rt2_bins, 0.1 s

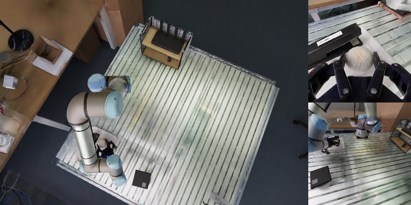R 164 -313 38, -75 42 -52, 48 88 0, 60. Camera 504 -239 1419, -11 23 -97, 90 44 0

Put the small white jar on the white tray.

0 128 128 125 128 128 128 180
